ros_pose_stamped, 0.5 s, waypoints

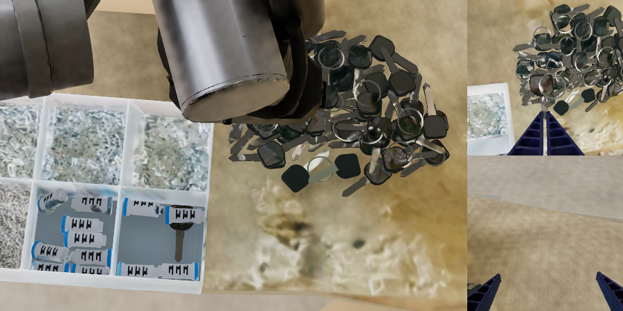R 542 -318 146, 80 21 -57, 26 -96 1, 103. L 410 -52 76, 13 -20 -97, -1 -98 20, 6. Camera 151 7 854, 27 -4 -96, 5 -100 6
right_pose: {position: {x: 0.5417, y: -0.3178, z: 0.1461}, orientation: {x: -0.877, y: -0.121, z: -0.462, w: 0.056}}
right_gripper: {position: 0.1034}
left_pose: {position: {x: 0.4101, y: -0.0515, z: 0.0763}, orientation: {x: 0.993, y: 0.001, z: 0.067, w: 0.100}}
left_gripper: {position: 0.0058}

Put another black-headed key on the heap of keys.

left_pose: {position: {x: 0.4290, y: -0.0647, z: 0.0376}, orientation: {x: 0.992, y: 0.004, z: 0.070, w: 0.108}}
left_gripper: {position: 0.0208}
